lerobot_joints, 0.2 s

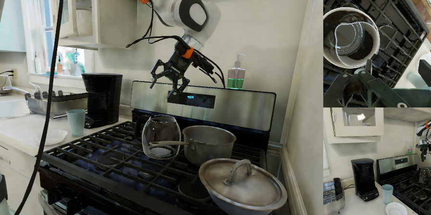R joints -7 15 -19 -96 19 83 -67, 494 -135 301, -30 42 -86, -55 66 52, 73. Camera -85 -459 389, 86 46 -21, 48 -87 4
{"j1.pos": -6.5, "j2.pos": 14.9, "j3.pos": -19.1, "j4.pos": -96.1, "j5.pos": 19.0, "j6.pos": 83.0, "j7.pos": -67.1, "grip.pos": 83}

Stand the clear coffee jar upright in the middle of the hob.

{"j1.pos": -6.4, "j2.pos": 16.5, "j3.pos": -19.2, "j4.pos": -94.5, "j5.pos": 17.8, "j6.pos": 82.3, "j7.pos": -66.3, "grip.pos": 100}
